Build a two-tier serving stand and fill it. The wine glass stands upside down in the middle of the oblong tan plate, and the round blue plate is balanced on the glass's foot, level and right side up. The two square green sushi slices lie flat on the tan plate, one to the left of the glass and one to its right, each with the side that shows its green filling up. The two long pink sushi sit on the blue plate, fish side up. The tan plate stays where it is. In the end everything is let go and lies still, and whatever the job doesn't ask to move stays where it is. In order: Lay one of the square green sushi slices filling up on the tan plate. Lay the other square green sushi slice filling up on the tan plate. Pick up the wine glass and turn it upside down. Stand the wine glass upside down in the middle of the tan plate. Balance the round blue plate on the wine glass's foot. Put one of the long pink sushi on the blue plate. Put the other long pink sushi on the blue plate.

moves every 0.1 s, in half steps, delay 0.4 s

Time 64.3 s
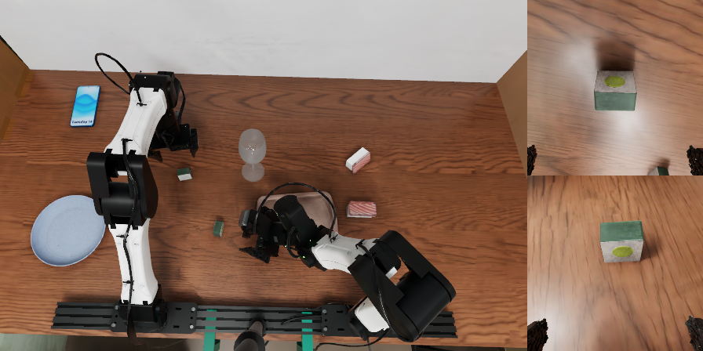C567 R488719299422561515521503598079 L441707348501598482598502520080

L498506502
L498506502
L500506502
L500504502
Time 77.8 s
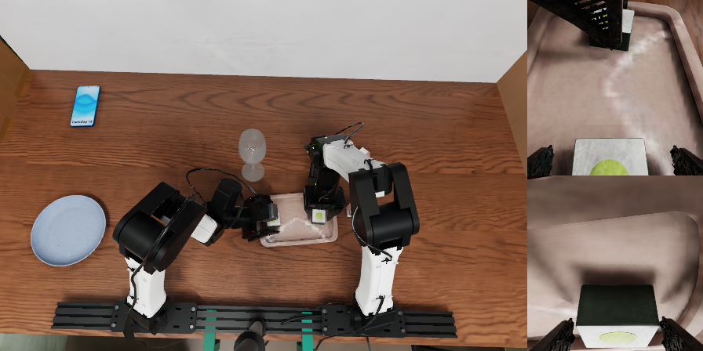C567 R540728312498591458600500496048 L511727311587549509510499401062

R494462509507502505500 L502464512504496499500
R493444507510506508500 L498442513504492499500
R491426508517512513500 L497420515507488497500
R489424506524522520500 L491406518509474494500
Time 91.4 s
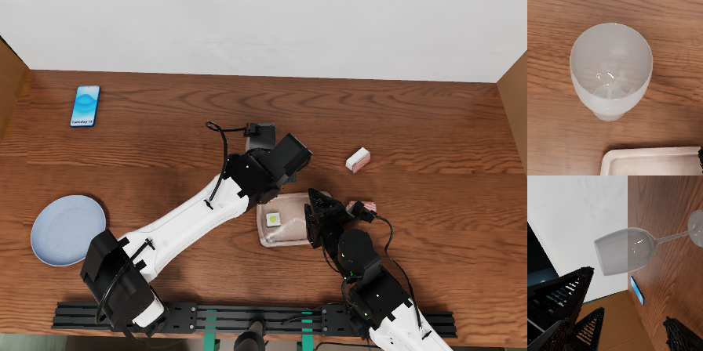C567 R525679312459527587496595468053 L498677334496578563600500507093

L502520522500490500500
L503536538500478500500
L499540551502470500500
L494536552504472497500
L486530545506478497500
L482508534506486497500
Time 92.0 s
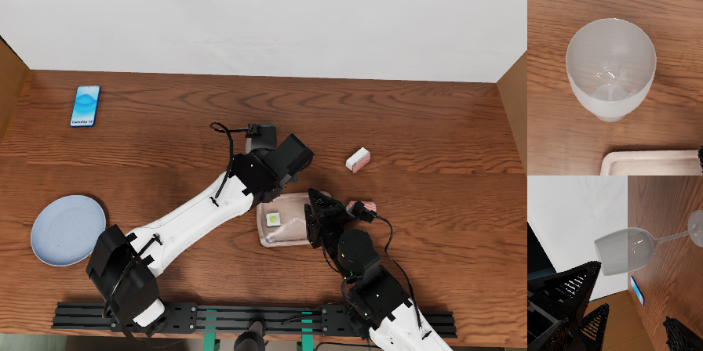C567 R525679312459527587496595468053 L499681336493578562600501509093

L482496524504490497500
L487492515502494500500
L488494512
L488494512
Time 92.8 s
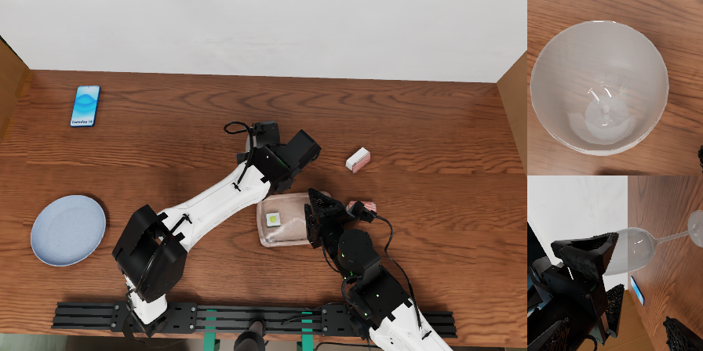C567 R525679312459527587496595468053 L500688342486577562598501521093

L492524501496502503500
L490540514
L488558523494502503500
L484566521491504506500
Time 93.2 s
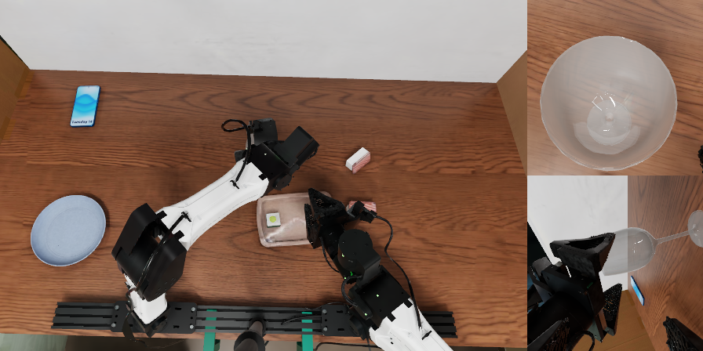C567 R525679312459527587496595468053 L499688344485577562597501523093

L485564515489506508500
L492548510493506505500
L497536507494506503500
L498530498494506503500
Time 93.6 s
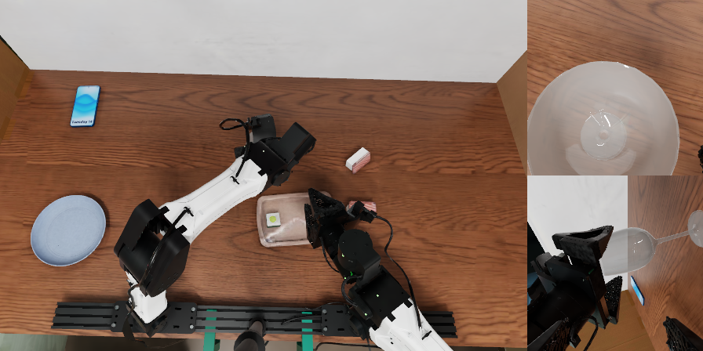C567 R525679312459527587496595468053 L498690349485575564597498525093

L497528493493506503500
L498526490493506503500
L498526488493506503500
L498526488493506503500
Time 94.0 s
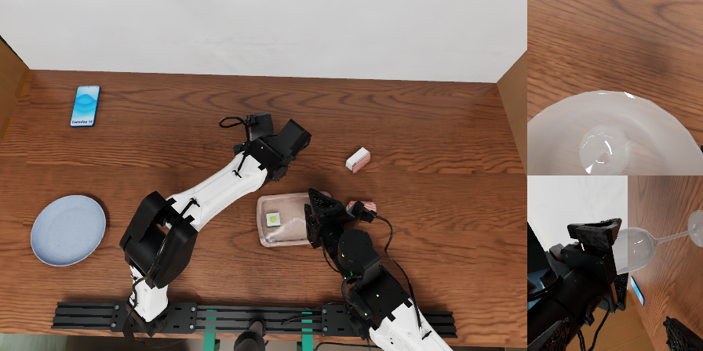C567 R525679312459527587496595468053 L497694353485575564597498525093

L498526488493506503500
L498522488493504503468
L499512492494502501468
L499506496498502500485
L499506496498502500489
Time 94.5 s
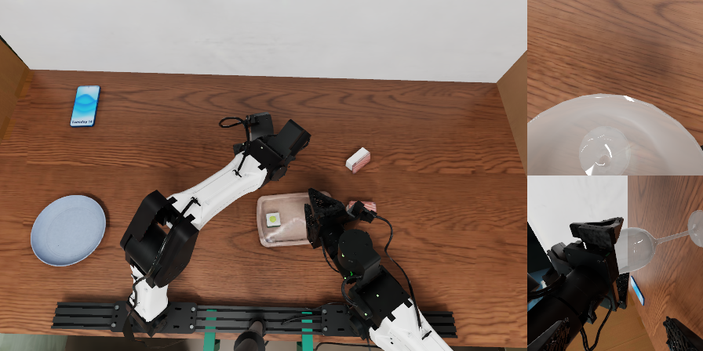C567 R525679312459527587496595468053 L497695353485575564597499524093

L499506496498502500489
L499506496498500500489
L502486500500500498490
L505466503503500493490
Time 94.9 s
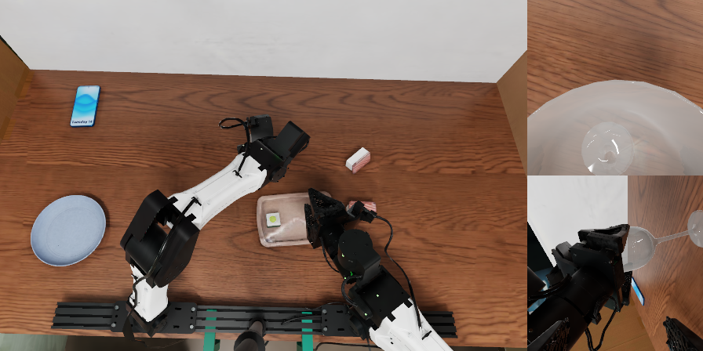C567 R525679312459527587496595468053 L497696352485576563597500523072

L507450503505500493490
L507434505507500493490
L504420501503500495490
L502408502504500497490
L506412511509498494490
L512420520517498491490
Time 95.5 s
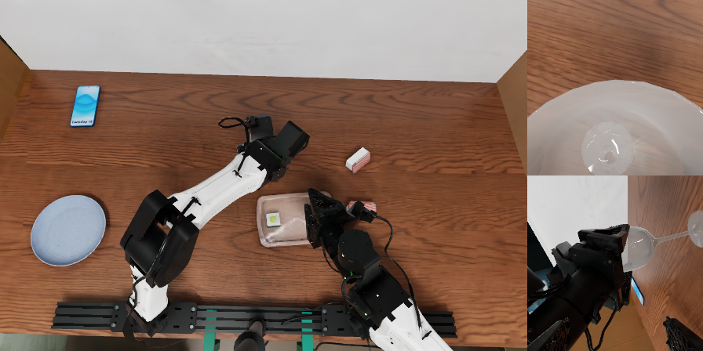C567 R525679312459527587496595468053 L497696352485577562597501523072

L510432521517498491490
L508438519515498493490
L508438519515498493490
L506436519517498493490
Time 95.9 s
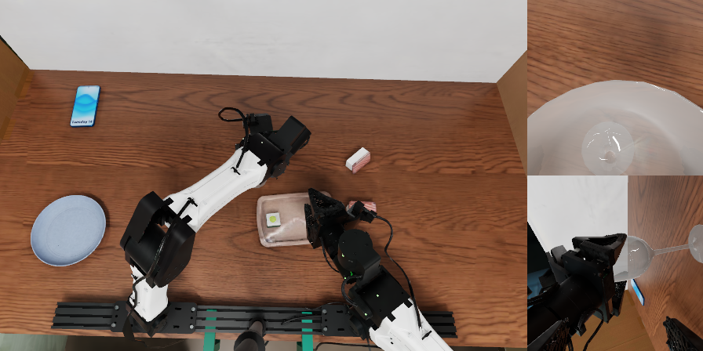C567 R525679312459527587496595468053 L496693349483581557597505522072

L505446515515496493490
L500458510512496498490
L498464509510498498490
L496474503508498499490
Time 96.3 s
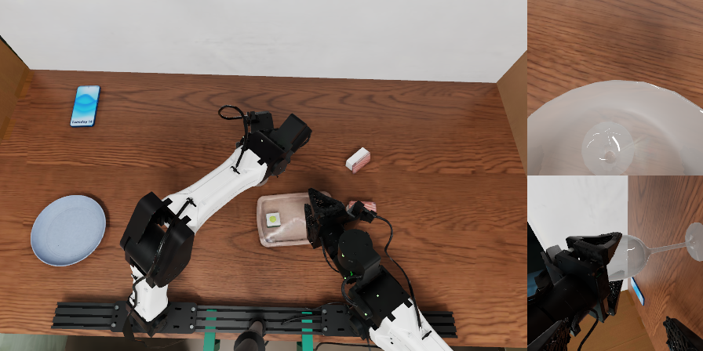C567 R525679312459527587496595468053 L497691350484580558598504521072

L496486501
L498498500
L500506500
L502506500
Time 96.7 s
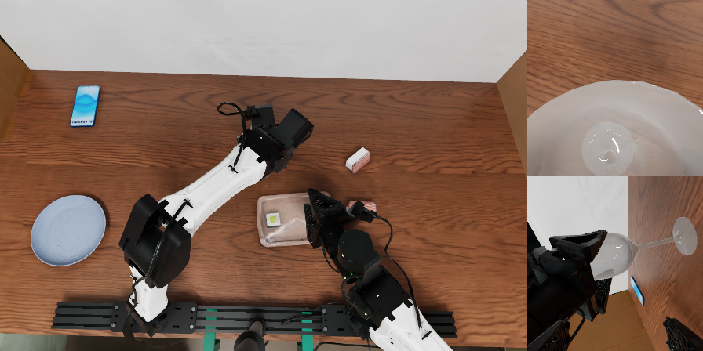C567 R525679312459527587496595468053 L497686351485578561597501522072

L500506498
L500506500
L502508498
L500506498
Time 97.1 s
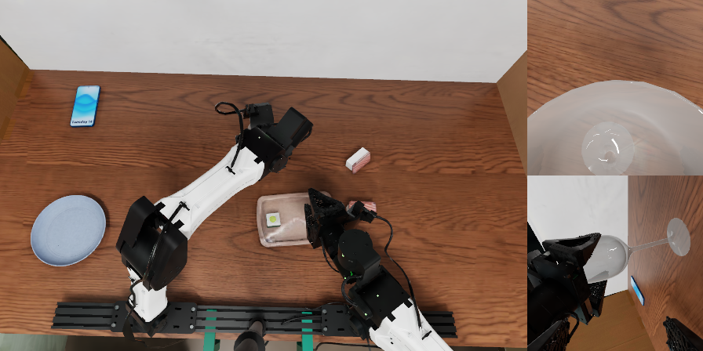C567 R525679312459527587496595468053 L497684352485576563597500523072

L500506498
L500508498
L500508498
L502504489499498492490
L504502479501498484490
L505500471500494469490
L504496465502494457490
L505496462500492447490
L503502461496492446490
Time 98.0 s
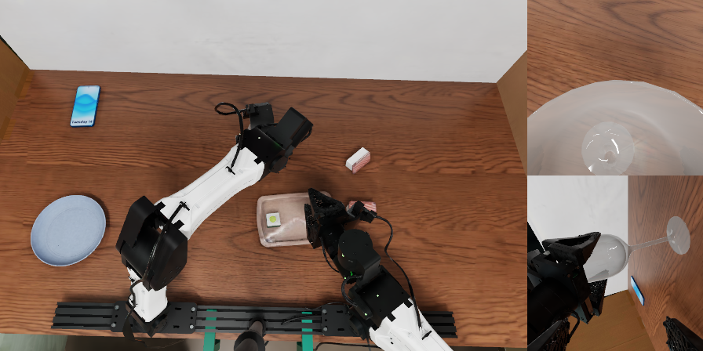C567 R525679312459527587496595468053 L497684352486576563597499523072

L503506463494492444490
L507510462494494444490
L509510460493494442490
L511510459493496442490
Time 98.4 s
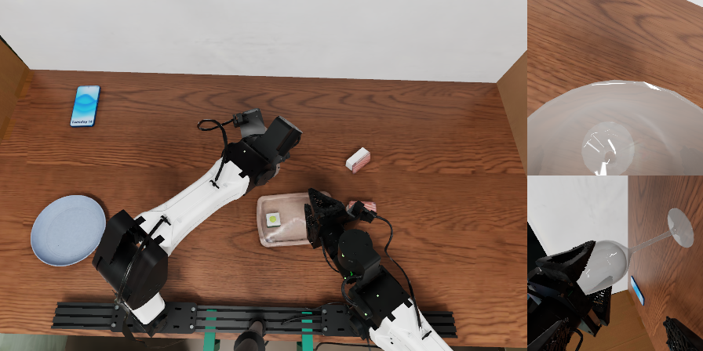C567 R525679312459527587496595468053 L497683348499574567594478526072

L511508459493496442490
L510508457493496442490
L512510457491496443490
L512510457491498443490
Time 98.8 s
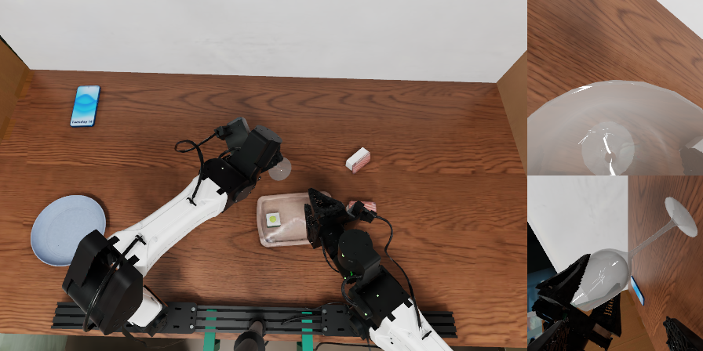C567 R525679312459527587496595468053 L496682343516570569583452529072

L512510457491498441490
L512510457491500441490
L514510455491500443490
L516510454489500443490
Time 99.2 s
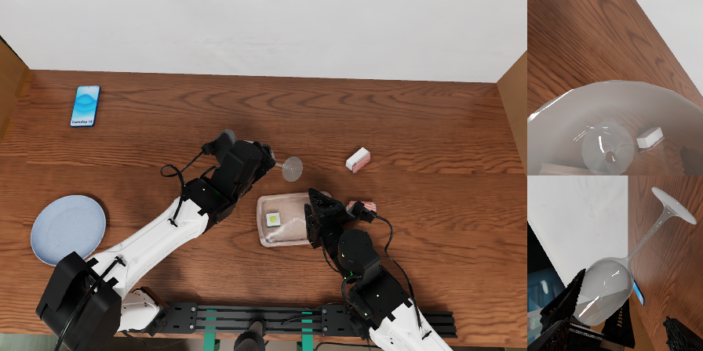C567 R525679312459527587496595468053 L496681338533561573564429531072

L512514455490500445490
L512514457488500447490
L512518465487504464490
L512516469488504470490
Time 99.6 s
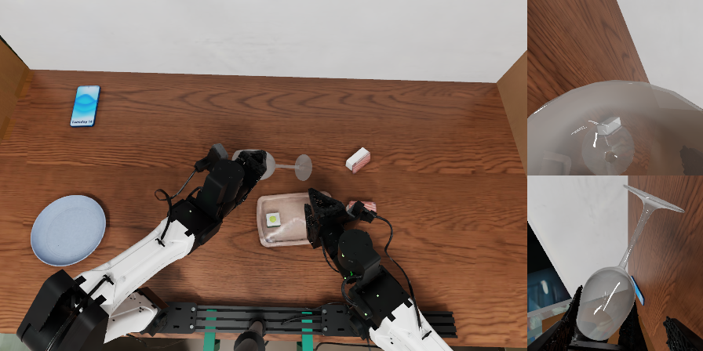C567 R525679312459527587496595468053 L496680334545546576538413530072

L513512471492506471490
L512510469492506471490
L514514467491506475490
L518512466492508481490
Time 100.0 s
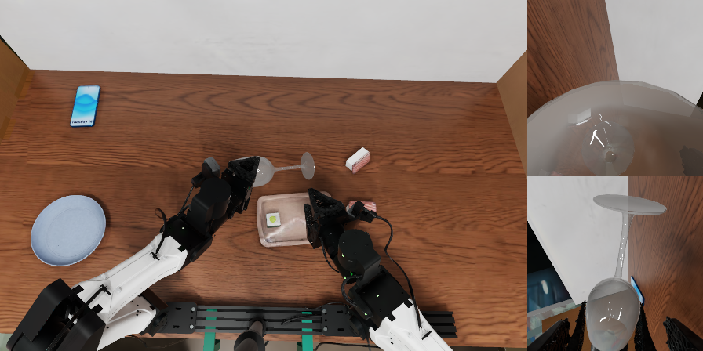C567 R525679312459527587496595468053 L495681330551535578515406532072

L520510466493508485490
L518508474494510491490
L515506481495508495490
L513506485495508497490
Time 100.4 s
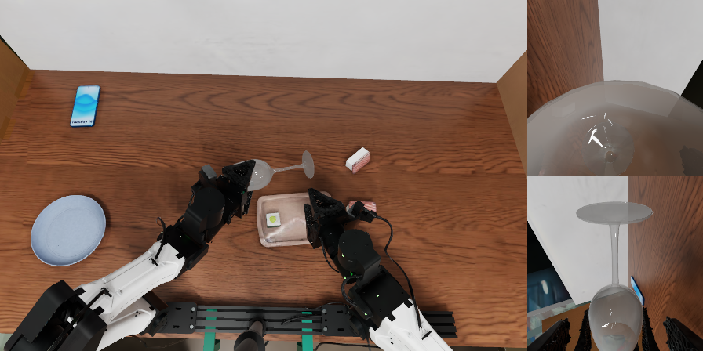C567 R525679312459527587496595468053 L494681327554528580502405532072

L513508485495508497490
L516510487495508497490
L516510487496508499490
L514510487498508498490
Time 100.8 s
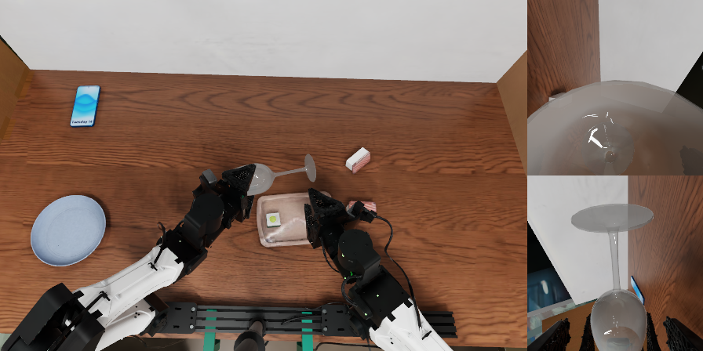C567 R525679312459527587496595468053 L494681325555526579499405532072

L511508492498506498490
L507508495
L506506497
L504504499
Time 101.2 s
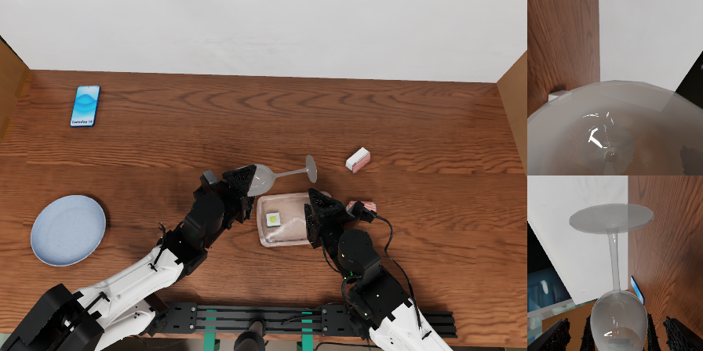C567 R525679312459527587496595468053 L495681325556526579498406533072

L502504500
hold
hold
hold
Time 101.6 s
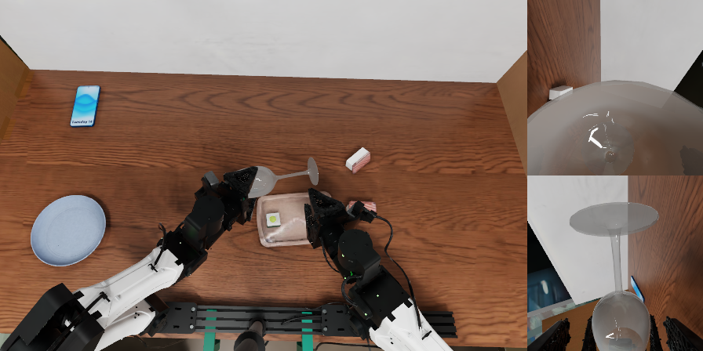C567 R525679312459527587496595468053 L496682324558526577498406534072

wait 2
R498498513500498500500
R495494525498496500500
R486504543491490496500
R478514555484482493500
R470520555484480493500
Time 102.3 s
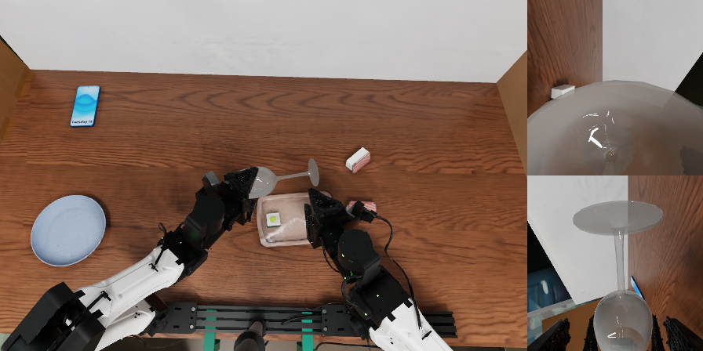C567 R525678312458527587496595469053 L496682324558527577498406534072

R463520544487480496500
R466518533491482498500
R479510520496488499500
R487508519498492498500
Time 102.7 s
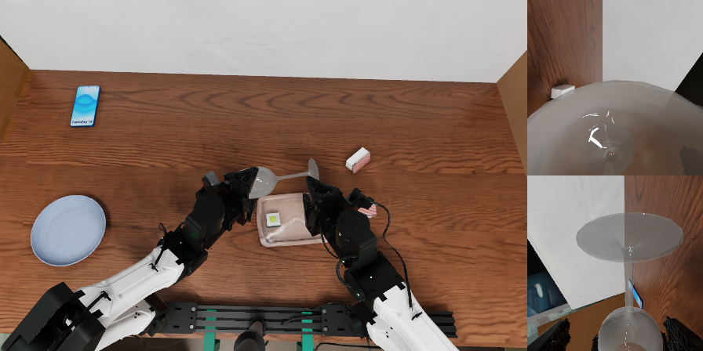C567 R524679320458532585498593463053 L496682324558527577498406534072

R489506518
R490508520
R491510518
R494508513
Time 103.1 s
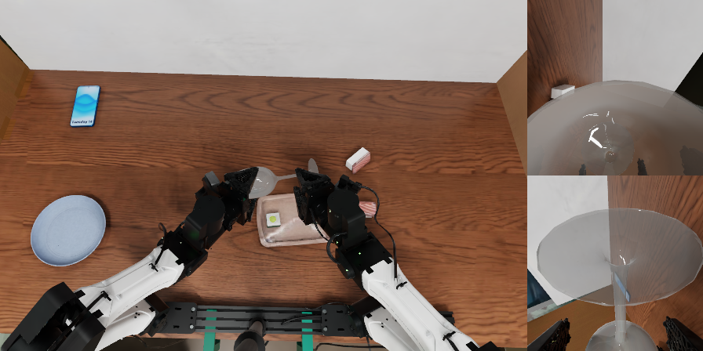C567 R518683325452538579502590457053 L496682324558527577498406534072

R494510511
R494512511
R494514511
R497514507
